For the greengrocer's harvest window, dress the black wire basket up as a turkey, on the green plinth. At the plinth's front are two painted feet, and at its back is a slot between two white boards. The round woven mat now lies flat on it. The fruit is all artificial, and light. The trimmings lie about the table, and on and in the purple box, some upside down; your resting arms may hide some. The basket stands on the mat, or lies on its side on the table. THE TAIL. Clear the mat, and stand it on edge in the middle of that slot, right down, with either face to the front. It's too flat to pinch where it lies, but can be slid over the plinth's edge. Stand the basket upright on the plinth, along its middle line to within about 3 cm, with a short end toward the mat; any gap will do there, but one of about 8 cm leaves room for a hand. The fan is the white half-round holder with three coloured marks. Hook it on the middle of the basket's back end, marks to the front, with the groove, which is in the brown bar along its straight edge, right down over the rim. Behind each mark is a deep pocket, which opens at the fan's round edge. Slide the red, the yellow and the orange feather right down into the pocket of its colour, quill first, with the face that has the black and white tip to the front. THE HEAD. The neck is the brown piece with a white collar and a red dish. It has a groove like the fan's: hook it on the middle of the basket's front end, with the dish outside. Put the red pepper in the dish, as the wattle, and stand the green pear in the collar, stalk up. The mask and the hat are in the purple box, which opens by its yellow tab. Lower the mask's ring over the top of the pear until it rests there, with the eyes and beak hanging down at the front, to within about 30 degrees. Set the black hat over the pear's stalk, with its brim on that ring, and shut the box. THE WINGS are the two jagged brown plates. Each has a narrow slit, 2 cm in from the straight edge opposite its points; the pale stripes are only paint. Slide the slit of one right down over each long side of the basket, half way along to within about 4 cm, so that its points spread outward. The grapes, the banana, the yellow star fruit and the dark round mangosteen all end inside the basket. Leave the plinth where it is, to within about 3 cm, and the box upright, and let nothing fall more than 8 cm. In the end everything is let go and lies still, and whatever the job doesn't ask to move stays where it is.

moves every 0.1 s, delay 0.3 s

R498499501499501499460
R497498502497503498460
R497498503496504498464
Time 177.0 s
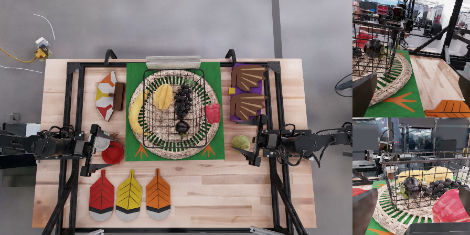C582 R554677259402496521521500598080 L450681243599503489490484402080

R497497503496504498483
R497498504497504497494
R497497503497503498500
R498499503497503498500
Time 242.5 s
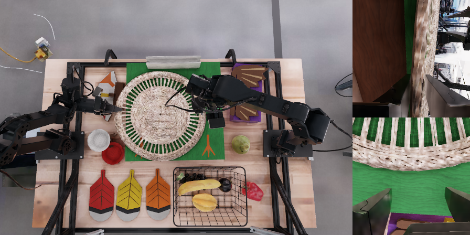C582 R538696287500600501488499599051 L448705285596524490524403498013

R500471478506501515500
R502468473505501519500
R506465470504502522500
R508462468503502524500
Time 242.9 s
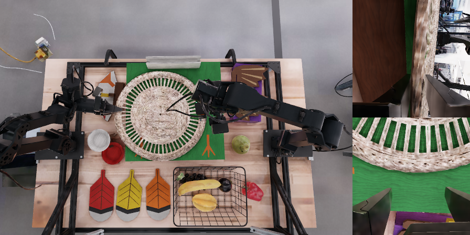C582 R537689282488599505488493599051 L448705285596524490524403498013

R512464468502501525500
R516466468500500526500
R518468470497500526500
R520471471495499525500
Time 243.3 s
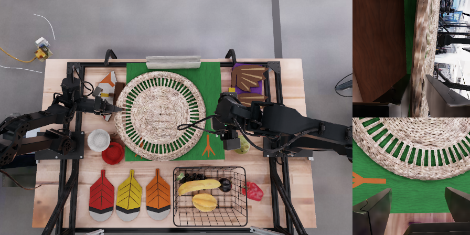C582 R539675270459590511494485599051 L448705285596524490524403498013

R521475475494499523500
R520479479494499521500
R518483483494499519500
R516487487494499515500
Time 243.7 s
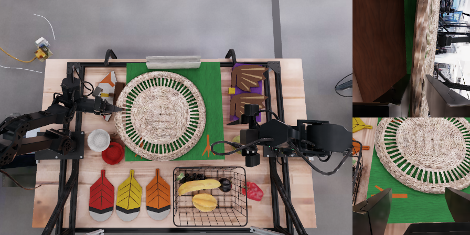C582 R546662258430571508498488599051 L448705285596524490524403498013

R512490490495498511500
R507494495497499506500
R503499498498500503500
hold
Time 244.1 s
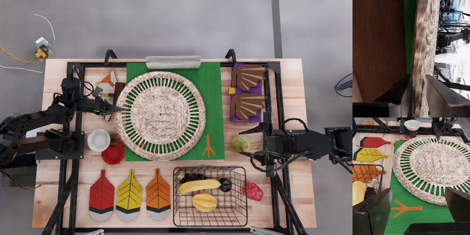C582 R553655251414551501499496600051 L448705285596524490524403498013

hold
hold
hold
L499482500
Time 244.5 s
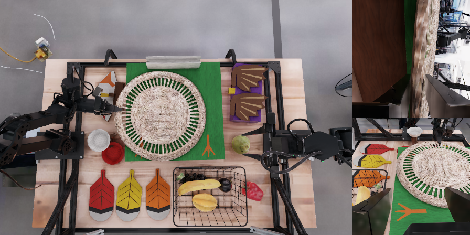C582 R554655251412548500499498600051 L448705285596524490524403498013

L499465500
L499455499
L500452499
L500450499500500500491
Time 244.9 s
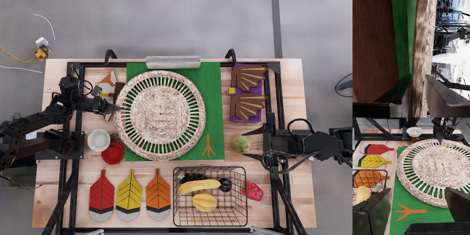C582 R554655251412548500499498600051 L448700285596525490525403498012

L499451499500500500492
L500451502503500500493
L502450504506501499493
L505458509512503499493
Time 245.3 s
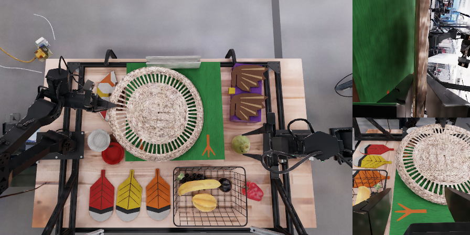C582 R554655251412548500499498600051 L448682285596525490525403499008

L507468514517504499493
L508474518520504500493
L508474519520504500493
L508472520520504500493
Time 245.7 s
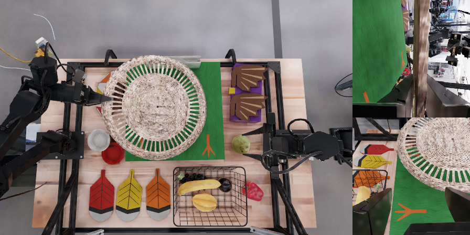C582 R554655251412548500499498600051 L449664288596526491525404488008

L508472521520504499493
L507472522520504499493
L507471522521504499493
L507471523521504500493
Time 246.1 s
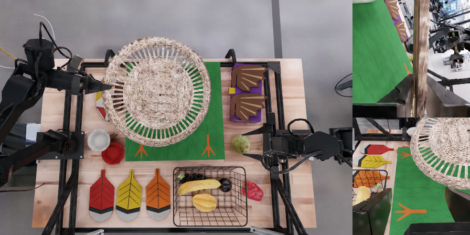C582 R554655251412548500499498600051 L452654296595529494525411461008

L507470523521504500493
L507471523520505500493
L507471524520505500493
L507472524520505499493
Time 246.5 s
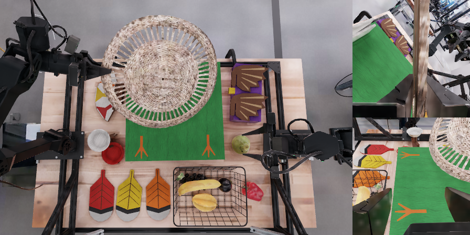C582 R554655251412548500499498600051 L455643306595531497522426437008

L506474523521504499493
L506477523520505499493
L506478522520505499493
L506484520519505499493
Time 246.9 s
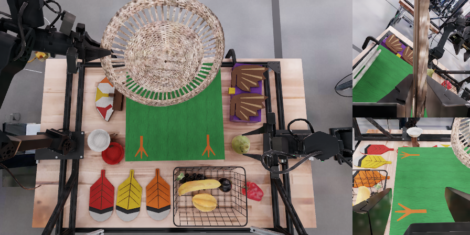C582 R554655251412548500499498600051 L458633316595533499518446418008

L505487516517505499493
L503491512513504499493
L503495510512503499493
L503496509511503499493
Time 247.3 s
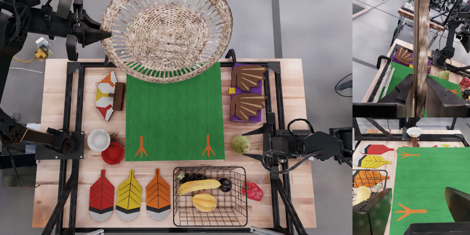C582 R554655251412548500499498600051 L460626325595532501511472405008

L503497508510503499493
L502498507509502499493
L501498503506502499493
L501499503505502499493
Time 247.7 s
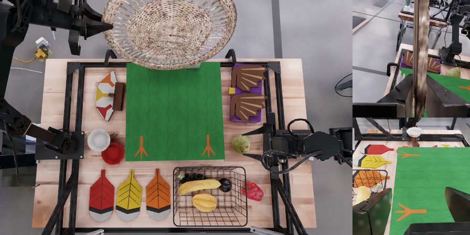C582 R554655251412548500499498600051 L461625329595532502507485401008

L501500504506502499493
L502500503506502499493
L502500504506502499493
L501500502504501499493
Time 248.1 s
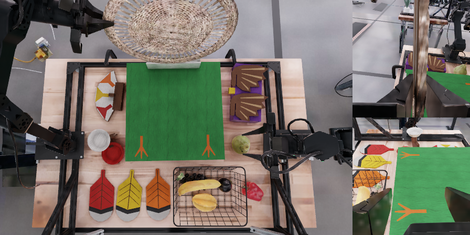C582 R554655251412548500499498600051 L462625331595531502505492400008

hold
hold
hold
L500498498
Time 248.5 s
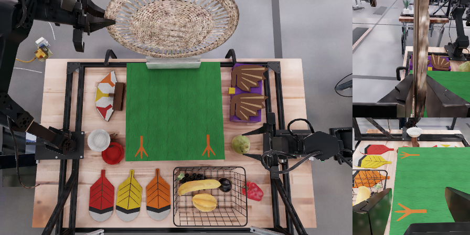C582 R554655251412548500499498600051 L462626333595531503503499400008

hold
hold
hold
hold
L501510500
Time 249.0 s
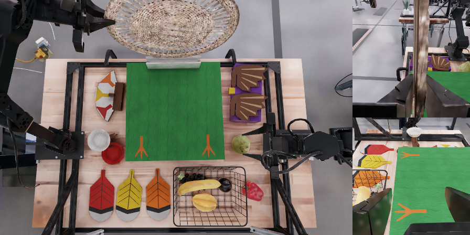C582 R554655251412548500499498600051 L462625333595530502503500400008

L501520500
L501523503
L500518506
L500515504
L500515502
L500517501499501500493
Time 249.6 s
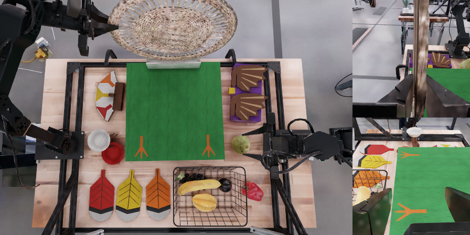C582 R554655251412548500499498600051 L463633333595530502503499400008

L500518502
L500511501
L500510501
L499509502499499500493
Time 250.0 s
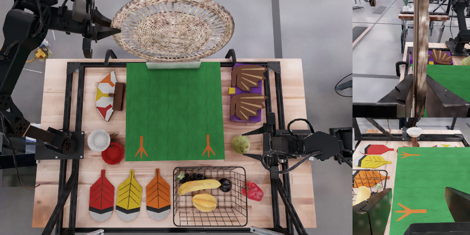C582 R554655251412548500499498600051 L463639334595530502502498400008

L500511502
L500507501
L500505500
L500505501
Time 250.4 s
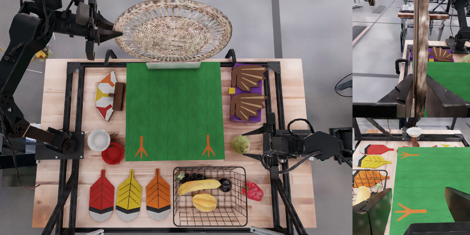C582 R554655251412548500499498600051 L463643334595530501502498400008

L500505501
L500505501
L500506501499500500493
L500506500
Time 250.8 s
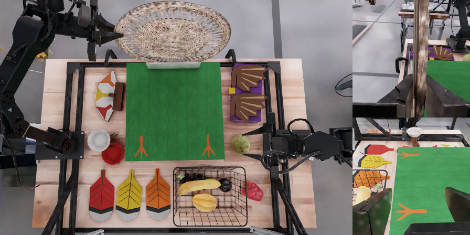C582 R554655251412548500499498600051 L463645335595530502503497400008

L499505501
L499504501
L500503501
L500503501
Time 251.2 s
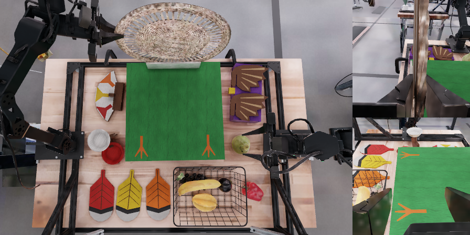C582 R554655251412548500499498600051 L463646334596529501502498400008

L500503501
L500503501
L500502501
L500502500
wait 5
L500500500500500500525
L500500500500500500525
L500500500500501500520
L500497500
L500498500
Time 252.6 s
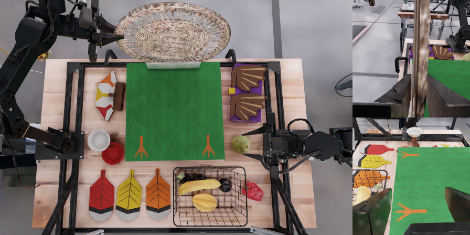C582 R554655251412548500499498600051 L463648335595530501503496400028

hold
hold
hold
hold
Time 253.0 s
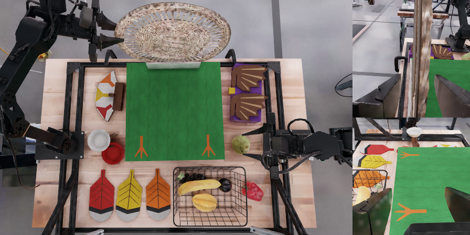C582 R554655251412548500499498600051 L463647335595530501502496400032

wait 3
L497499500
L488498501500500501500
L477495502
L471492501
L471490499
L475491498
L483494499
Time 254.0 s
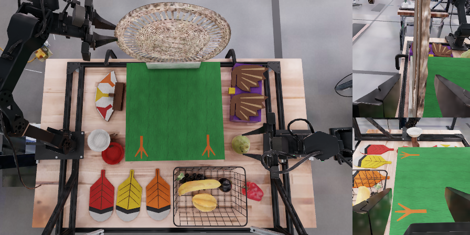C582 R554655251412548500499498600051 L455645335595531501502497400032

L493497500
hold
hold
hold
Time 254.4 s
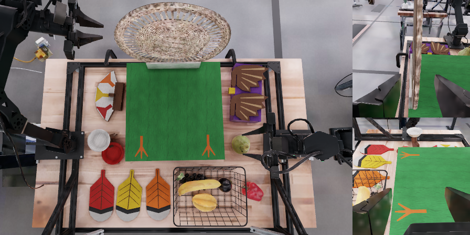C582 R554655251412548500499498600051 L448643335595531501502497400032

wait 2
R497503498500499498500
R489513492497498493500
R479526484493497487500
R473541477491496481500
R473550472490496477500
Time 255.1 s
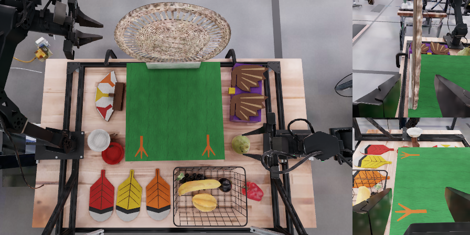C582 R553655250413549499498499600051 L448643334595531500501497400032

R477557469490497475500
R483558469491499475500
R489553472493499478500
R494543477495500482500
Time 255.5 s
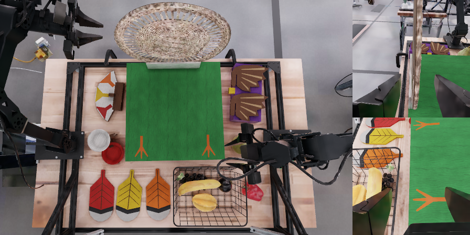C582 R544673241430571489495511599051 L448643335595531500501497400032

R498528486497500489500
R499511495499500496500
R500502499
hold
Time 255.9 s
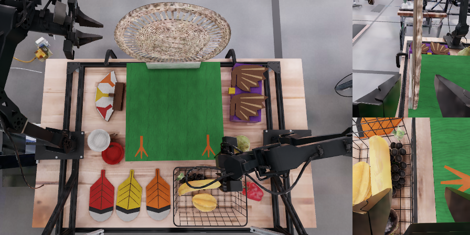C582 R541692231453586482499520598051 L448643335595531500501497400032

hold
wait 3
R498506499500500499481
R495510498500500500481
R495511498500500500488
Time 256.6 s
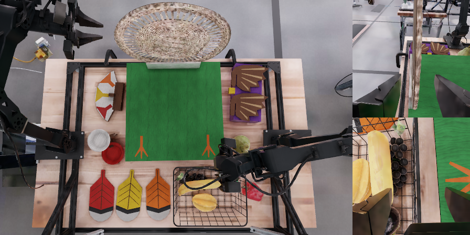C582 R541694230454587481500521598051 L448643335595531500501497400032

R495510498
R496509498
R497507499
R497505499
